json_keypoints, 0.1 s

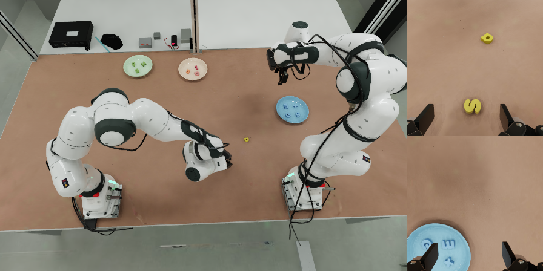R 548 -461 183, -1 1 -100, 100 3 -1, 89. L 151 -127 27, 52 -47 -71, -68 -73 -1, 89. Camera -311 2 1197, 45 -2 -89, -4 -100 0
{"right": {"points": [549.2, -461.5, 302.6, 493.9, -462.3, 183.0, 602.6, -459.3, 182.2]}, "left": {"points": [88.9, -70.4, 112.9, 114.0, -166.9, 26.7, 188.5, -87.4, 28.2]}}

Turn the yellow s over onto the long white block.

{"right": {"points": [549.0, -461.5, 302.5, 493.7, -462.3, 183.0, 602.4, -459.4, 182.1]}, "left": {"points": [90.4, -80.4, 102.6, 115.5, -177.3, 16.9, 189.6, -97.4, 17.6]}}
